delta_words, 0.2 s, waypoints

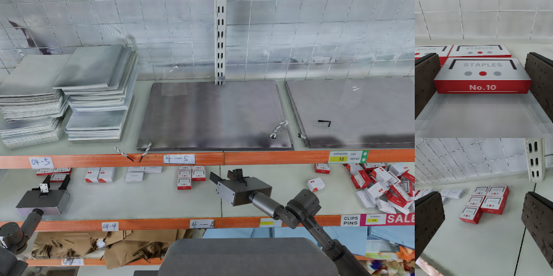R 28 772 541, -55 40 74, 82 42 38, 65. L -623 900 627, -1 19 98, 100 -1 1, 68. Camera 918, -2 73 68, 100 3 0

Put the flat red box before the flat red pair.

R right 0 open 1 L right 1 down 1 away 3 tipaway 0 close 4
